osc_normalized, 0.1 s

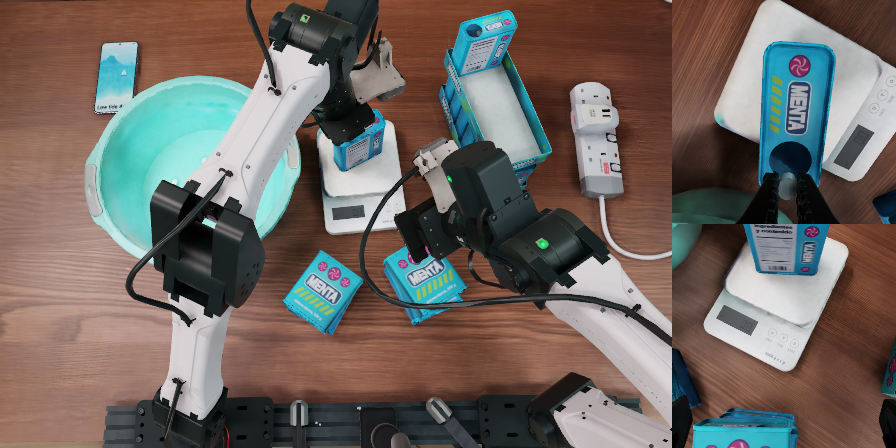R 279 -72 180, 49 32 -81, 53 -85 -1, 88. L 411 39 155, 9 -14 -99, -85 -53 0, 8. Camera 25 43 903, 30 1 -95, -1 -100 -2

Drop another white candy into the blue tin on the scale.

[0.000, 0.000, 0.000, 0.000, 0.000, 0.000, -1.00, -0.002, -0.005, -0.001, 0.000, 0.000, 0.000, 1.00]
